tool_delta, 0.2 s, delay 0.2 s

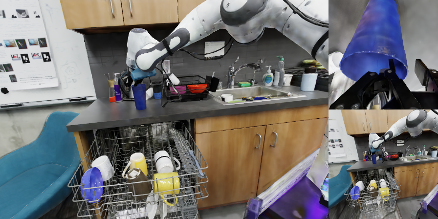R -205 168 938, -29 84 46, -79 6 -61, 36. Camera 306, -2 32 95, 100 7 0

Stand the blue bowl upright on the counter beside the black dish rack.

R505500481500501500499
